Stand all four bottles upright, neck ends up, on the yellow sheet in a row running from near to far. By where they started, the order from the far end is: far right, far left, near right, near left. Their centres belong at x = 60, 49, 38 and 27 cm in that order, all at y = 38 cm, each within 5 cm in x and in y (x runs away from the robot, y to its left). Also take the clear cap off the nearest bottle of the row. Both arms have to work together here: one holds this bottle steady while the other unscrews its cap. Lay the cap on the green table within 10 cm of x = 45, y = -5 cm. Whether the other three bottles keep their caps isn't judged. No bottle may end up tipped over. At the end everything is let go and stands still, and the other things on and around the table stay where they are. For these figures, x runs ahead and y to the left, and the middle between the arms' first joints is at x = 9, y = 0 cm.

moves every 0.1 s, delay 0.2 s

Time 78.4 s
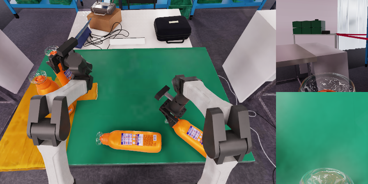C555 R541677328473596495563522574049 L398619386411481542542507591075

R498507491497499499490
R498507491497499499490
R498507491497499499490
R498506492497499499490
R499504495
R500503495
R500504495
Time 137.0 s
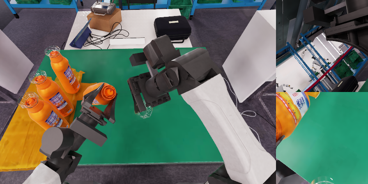C555 R502612315458585532584523548060 L474599324562462569569568475052

R499510503497498499490 L488455494513503499490
R498512505497498499490 L487456491513503501490
R498514506497498498490 L485457492512502502490
R499516507496498498490 L479451492513501503490
R498513506497498498490 L487458490511502502490
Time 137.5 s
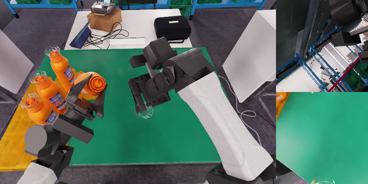C555 R504617316461588528585522548060 L466587325561454564569570484052

R499513507497499498490 L486461489510502503490
R499514507498499498490 L483462489509501504490
R500516508497499497490 L476456489511498504490
R500513506498499498490 L485463489509500504490
R501514507498499497490 L484468489506499505490
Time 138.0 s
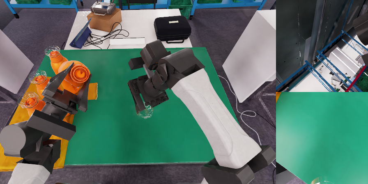C555 R504622319465590524586521547060 L456573324560448560568573496052

R501514508498499497490 L479471490504498505490
R501517511498500496490 L472466489505495505490
R501514509498500497490 L482472490504498504490
R501514508498500497490 L481476489502497504490
R501515508498499496490 L475478489499495503490
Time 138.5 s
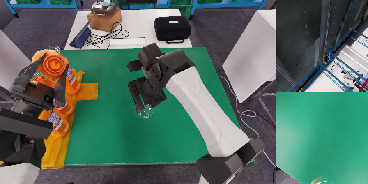C555 R504629322469593520587519546060 L444562321558446561564577506052

R501518510498499496490 L468476488498492503490
R501514508499499497490 L480479489499495503490
R501514508499500497490 L480485487497494501490
R501516509498500496490 L474489486494492500490
R501519510497500495490 L469488484494489499490
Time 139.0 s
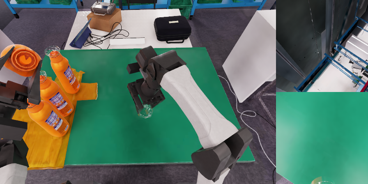C555 R505634325473595517588517545060 L431558317550450570562578512051

R501523512497500495490 L471491480493489497490
R501522513498500495490 L471497478491488494490
R501515511499500496490 L480498483493491495490
R501518511498500495490 L483504483492491493490
R501520513499500495490 L480510482491489491490
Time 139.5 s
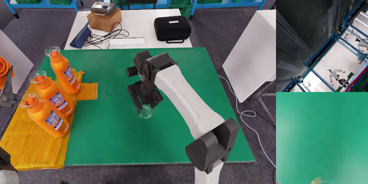C555 R505644328480597511589513544060 L416558311532455584564575516051

R500514511500500497490 L485507485494492493490
R500513513500500497490 L486515486494492492490
R500515513500500496490 L483525486492491488490
R499513512500500497490 L482526491493492487490
R499515513500500497490 L483530491494493486490
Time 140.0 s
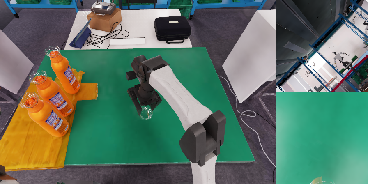C555 R506651330487599506590510542060 L411561303516460590567572520051

R499514515501500497490 L482534489494492485490
R499511514502500497490 L484531490495492486490
R499514514502500497490 L486533492496493484490
R499515515502501497490 L486536491497493483490
R498513514502501497490 L486533491497493485490
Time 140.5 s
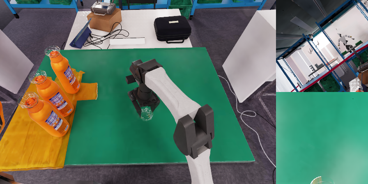C555 R507660333493600502591505542060 L405573299499465594576560523051

R499515514501501497490 L486535492499494483490
R499516514502501497490 L487539493500495482490
R499513514502501497490 L488535494500496483490
R500515512502501497490 L488536496502496480490
R500517512502502497490 L489539498503497478490
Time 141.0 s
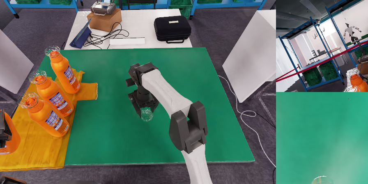C555 R509668336500600500591500541060 L400589296483470594585543529051

R499513510502502498490 L490531498503497482490
R500516507 L489531500505497482490
R499518505 L490530501506496482490
R499517503500502499490 L490530502505496482490
R501516498499502498490 L492525502504497487490
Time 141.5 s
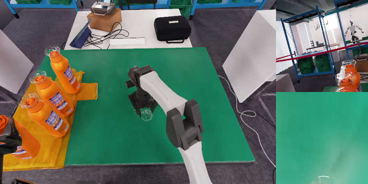C555 R508673339501600502591498541060 L399601296476472593592524531051

R500514499 L493520501504497492490
R500512499 L494519500503498494490
R499509499 L495516500503498494490
R498508499 L496514501502498495490
R499508499 L496512501502498495490
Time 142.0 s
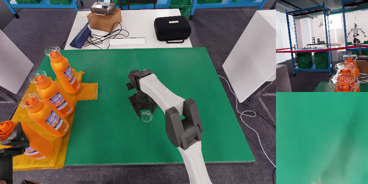C555 R509678339503600502591497541060 L397610297472472592594514532051

R498508499 L496511500502498496490
R498508499 L496512500502498496490
R499509499 L496511500502499496490
R499508498 L496509500502499496490
R499506498 L496506500501499496490
